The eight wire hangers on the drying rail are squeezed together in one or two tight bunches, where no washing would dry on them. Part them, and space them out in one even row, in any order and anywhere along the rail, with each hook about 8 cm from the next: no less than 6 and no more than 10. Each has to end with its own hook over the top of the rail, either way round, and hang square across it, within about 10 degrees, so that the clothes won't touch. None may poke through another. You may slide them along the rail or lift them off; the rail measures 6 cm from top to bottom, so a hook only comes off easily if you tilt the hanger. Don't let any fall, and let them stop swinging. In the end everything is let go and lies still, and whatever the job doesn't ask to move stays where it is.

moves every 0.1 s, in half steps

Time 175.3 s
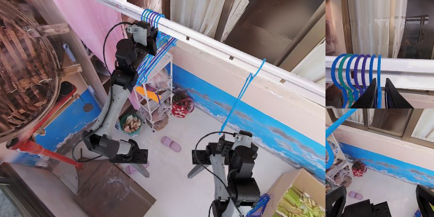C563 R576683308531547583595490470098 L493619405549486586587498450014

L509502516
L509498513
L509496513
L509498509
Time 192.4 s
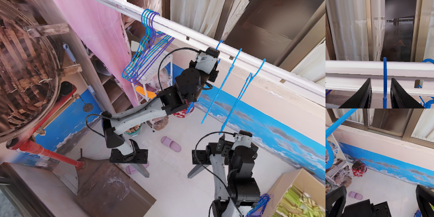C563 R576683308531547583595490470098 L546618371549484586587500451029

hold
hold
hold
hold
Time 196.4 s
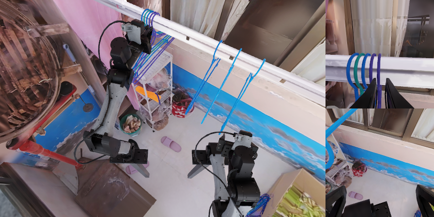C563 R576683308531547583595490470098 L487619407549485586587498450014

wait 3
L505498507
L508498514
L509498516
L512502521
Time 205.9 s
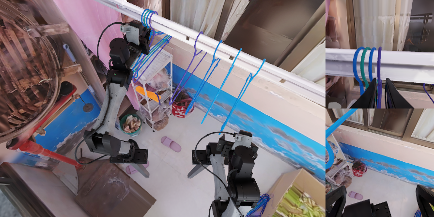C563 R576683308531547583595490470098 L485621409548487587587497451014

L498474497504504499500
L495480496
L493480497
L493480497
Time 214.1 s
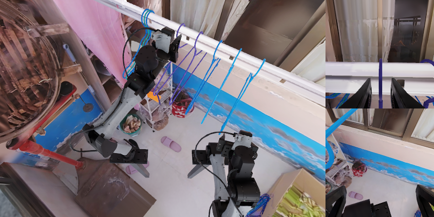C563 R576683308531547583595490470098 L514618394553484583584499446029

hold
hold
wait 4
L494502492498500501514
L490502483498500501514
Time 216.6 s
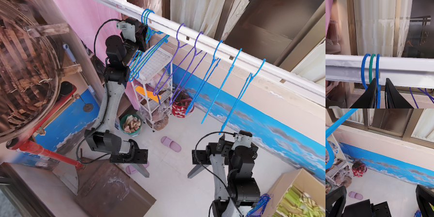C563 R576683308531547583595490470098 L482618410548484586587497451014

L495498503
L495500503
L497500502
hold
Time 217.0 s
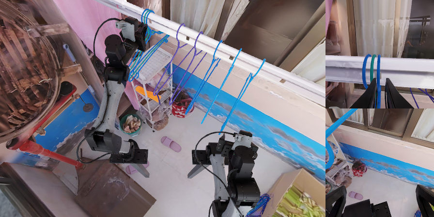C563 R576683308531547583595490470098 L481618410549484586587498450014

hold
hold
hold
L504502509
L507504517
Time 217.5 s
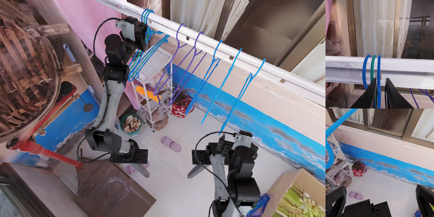C563 R576683308531547583595490470098 L481618411549484586587498450014

L508504519
L512502516
L511498512
L511496512
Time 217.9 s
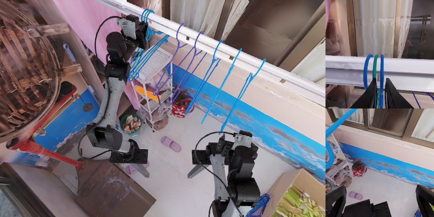C563 R576683308531547583595490470098 L482619414549485586587497450014

L511496509
L513498508
L517498507
L516498506
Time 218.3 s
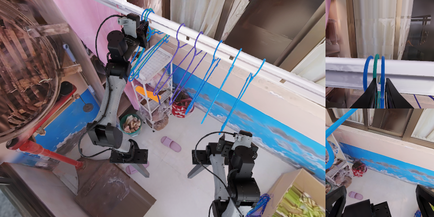C563 R576683308531547583595490470098 L483619415549485586587497450014

L515498504
L514502502
L514506502
L514506502
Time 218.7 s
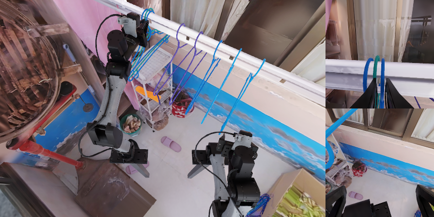C563 R576683308531547583595490470098 L483618416548484586587497451014

L514506502
L512508504
L511508502
L510508503498502501486
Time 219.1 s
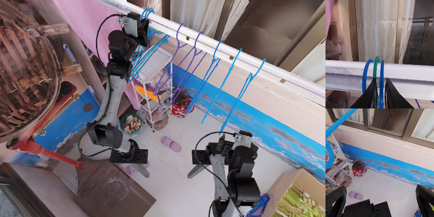C563 R576683308531547583595490470098 L483617416547483587588497452010

L510510503497502502486
L511512502497504502495
L508510501497504502495
L508510501497504502495
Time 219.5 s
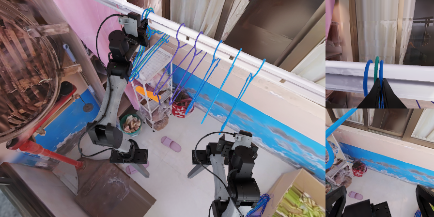C563 R576683308531547583595490470098 L483617416546483587588497453005

L508510501
L508510501
L508510501
L508510501
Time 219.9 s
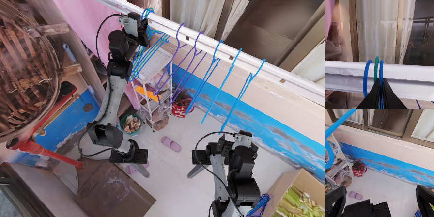C563 R576683308531547583595490470098 L483617416546483587588497453005

L508510501
L508510501
L508510501
L508510501
L508510501
L508510501
L507510503
L508510501
L514508492
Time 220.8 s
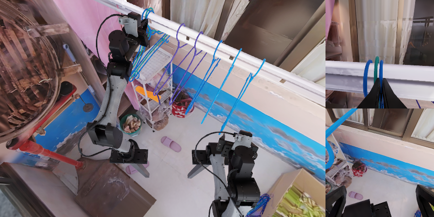C563 R576683308531547583595490470098 L483617416546483587588497453005

L521506485
L546506465497506502495
L568506447498508501495
L558510447497506502495
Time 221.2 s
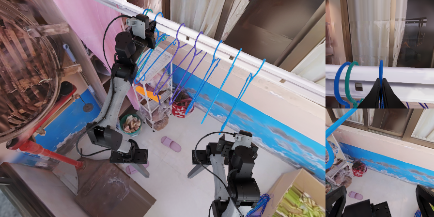C563 R576683308531547583595490470098 L492616411551483584585498448005

L538516456
L510516476497496502496
L497516485496494501496
L487514495496492501496
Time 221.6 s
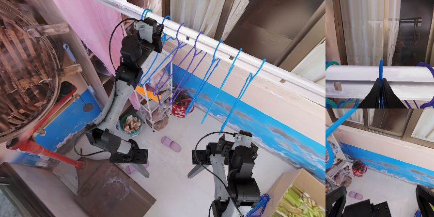C563 R576683308531547583595490470098 L499617406554483582583498445005

L487514495496494501496
L485514496497494502496
L485514496497494502496
L482514498497494502525
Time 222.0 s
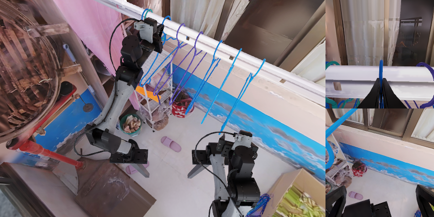C563 R576683308531547583595490470098 L499617406554484583584498445009

L480514499496494501525
L483508500497496500517
L480498497
L480498497
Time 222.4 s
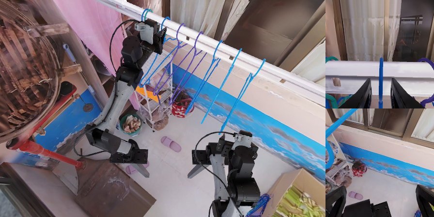C563 R576683308531547583595490470098 L500619406554485583584498445029

L480498497
L480498497
L484494494
L485492493
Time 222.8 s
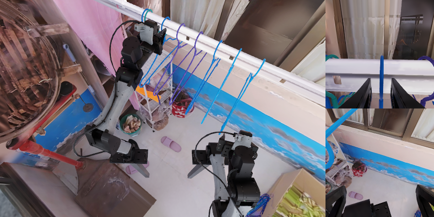C563 R576683308531547583595490470098 L499619406554486583584498446029

L488492496
L493496500
hold
hold
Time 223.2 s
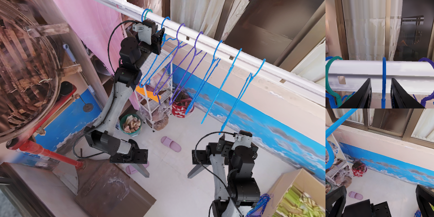C563 R576683308531547583595490470098 L498618405553485584584498446029

hold
hold
L494502492500500500514
L489502481500500500514
L471500474500500500507
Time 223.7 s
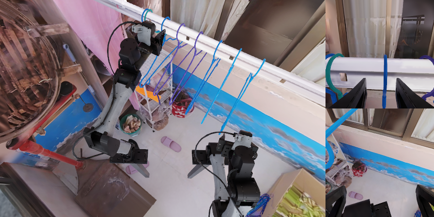C563 R576683308531547583595490470098 L496619404552486584585498447043

L456494470
L430494488503506500470
L417498508500510500470
L421506534498516501486
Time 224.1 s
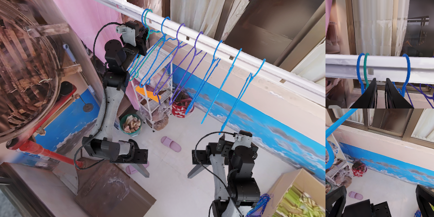C563 R576683308531547583595490470098 L480617404549484586587498450014

L436506548498522501500
L472506554498522501500
L500498549500520500500
L520482525504518499500
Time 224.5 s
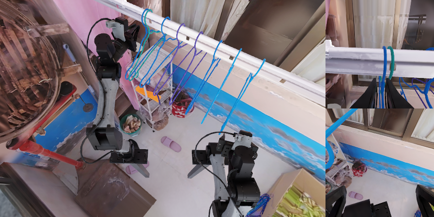C563 R576683308531547583595490470098 L473622414554487583583495445014

L518472512507510500500
L512474504507506500500
L508476501507504500500
L508480501506504501500
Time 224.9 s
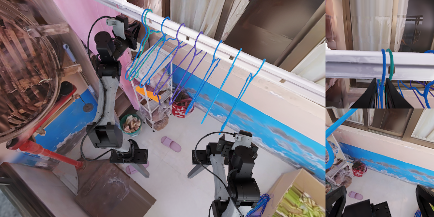C563 R576683308531547583595490470098 L474621414556487582582495443014

L508480501506504501500
L507482503506502501500
L508484504506502501500
L505488504
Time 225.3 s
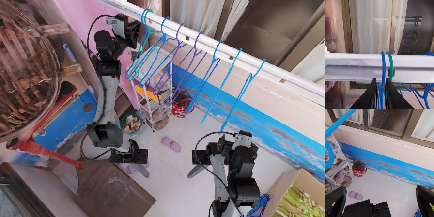C563 R576683308531547583595490470098 L474619415557486581582496442014

L504492502
L502494499
L502496499
hold
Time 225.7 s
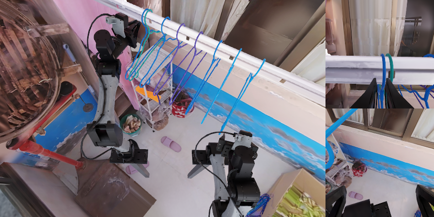C563 R576683308531547583595490470098 L474619415557485581582496442014

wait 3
L504500499
L507500500
L512500506
L515500514
L512502514
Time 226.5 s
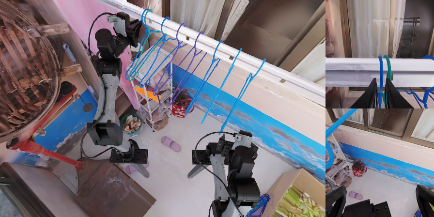C563 R576683308531547583595490470098 L476618416558485580581497441014

L510504515
L508500514
L509498516
L505498514
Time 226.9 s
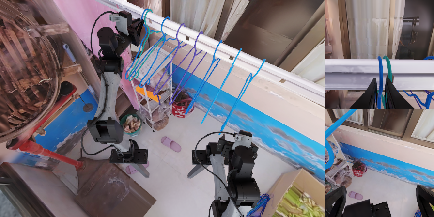C563 R576683308531547583595490470098 L478618418559485580580496440014

L503500515
L502500516
L502500513
L501502509
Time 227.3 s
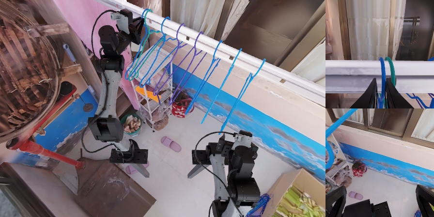C563 R576683308531547583595490470098 L478619420558485580580496440014

L501500504
hold
hold
hold
hold
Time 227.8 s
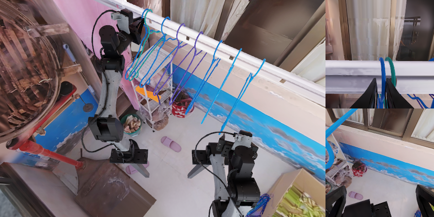C563 R576683308531547583595490470098 L478619420558485580581497441014

hold
L498500501500500500486
L500500500500500500486
L500502500500500500495
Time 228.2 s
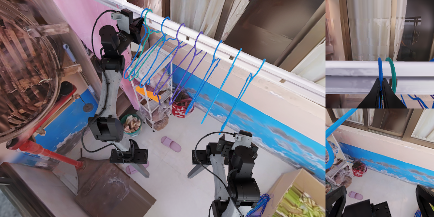C563 R576683308531547583595490470098 L478618420557485580581497442005

L500500500500500500495
L500500500500500500495
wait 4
L491500504
L481498508
L457498526
L436496541
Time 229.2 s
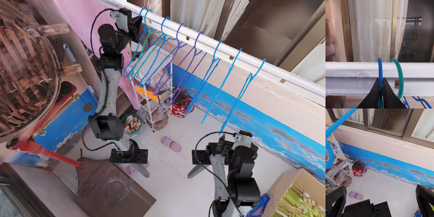C563 R576683308531547583595490470098 L475618423556484581582498443005

L433500540
L448502530
L472498512499508498495
L482500506498506497495
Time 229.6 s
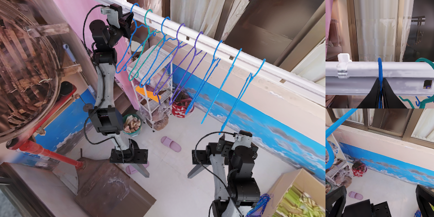C563 R576683308531547583595490470098 L467618429556484581582498443005

L490500500498506497495
L490500497
L490498497
L492500499
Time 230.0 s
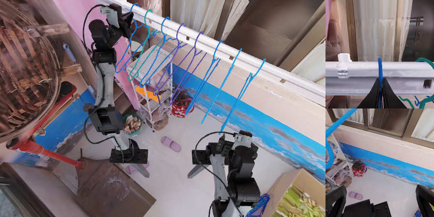C563 R576683308531547583595490470098 L467618429557484581582498442005

L492500499499502498525
L493500497499502498525
L493500497497502500517
hold
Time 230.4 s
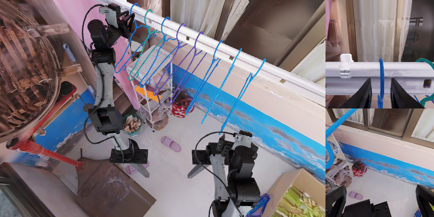C563 R576683308531547583595490470098 L466618429557484580581498442029

hold
L501506502
L500506503
L500504503
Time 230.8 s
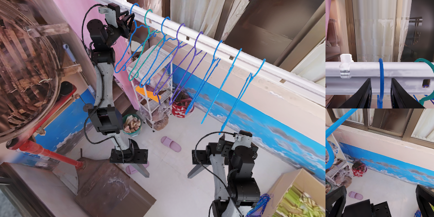C563 R576683308531547583595490470098 L466618429558484580581497441029

hold
hold
hold
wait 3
L495500493500500500514
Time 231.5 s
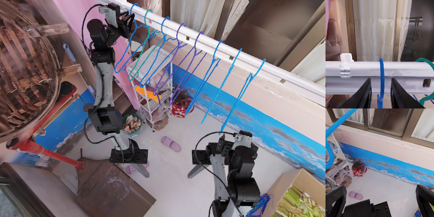C563 R576683308531547583595490470098 L466618429558485580581497441033

L490500485500500500514
L481500474500500500507
L477500460
L470500438
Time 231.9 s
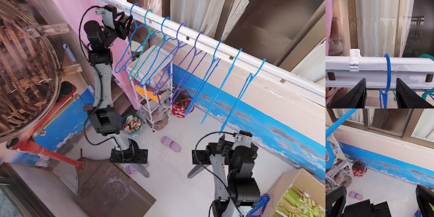C563 R576683308531547583595490470098 L461620427557486581582496442043

L466492421
L473490424
L484492436
L496500456
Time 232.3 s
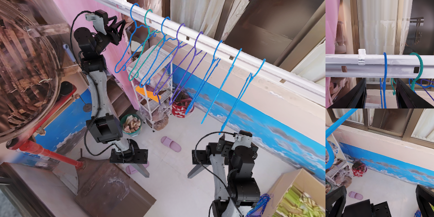C563 R576683308531547583595490470098 L455617418556484581582497443043

L499508471
L503508480
L504504482
L506500484
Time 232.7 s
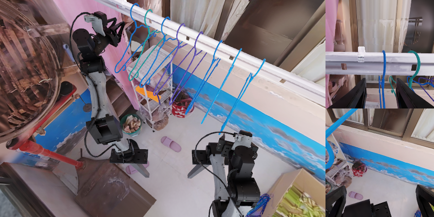C563 R576683308531547583595490470098 L455618417557485581581496442043

L506500484
L504500485
L503500483
L502498486
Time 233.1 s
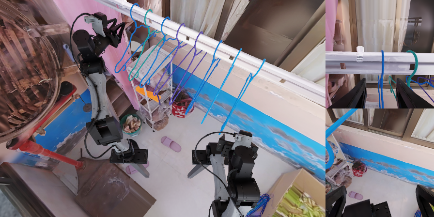C563 R576683308531547583595490470098 L455618415558485580581497441043

L501500492
hold
L500504503
hold
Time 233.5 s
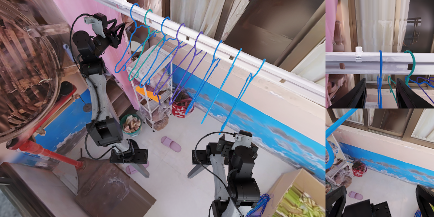C563 R576683308531547583595490470098 L456618414558484580581497441043

hold
hold
hold
hold
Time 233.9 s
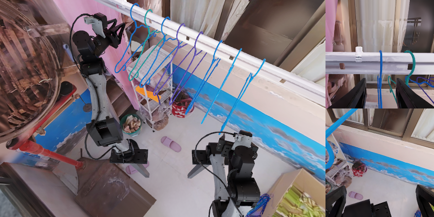C563 R576683308531547583595490470098 L456618414558484580581497441043

hold
hold
hold
hold
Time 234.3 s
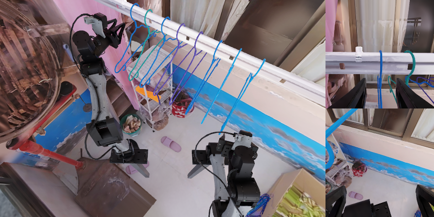C563 R576683308531547583595490470098 L456618414558484580581497441043

hold
hold
hold
hold
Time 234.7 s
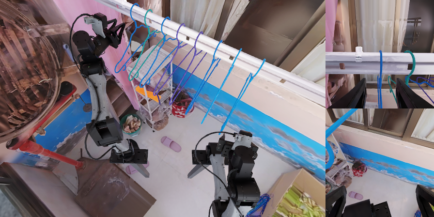C563 R576683308531547583595490470098 L456618414558484580581497441043

done
